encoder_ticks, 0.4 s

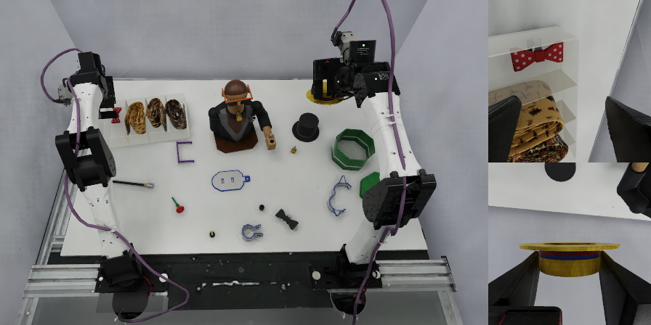R joints 4 101 110 -48 -7 -3, 468 -249 288, 76 18 -62, -21 98 3, 70. L joints 13 134 126 -50 -13 -87, 567 443 110, 44 34 -83, 85 14 51, 85. Camera -170 17 962, 50 -3 -87, -2 -100 3
2099,3193,3296,1507,1968,2012,70,2195,3576,3481,1478,1899,1062,85

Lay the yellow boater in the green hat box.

2017,3164,3202,1525,1932,1963,28,2195,3576,3481,1478,1899,1062,86
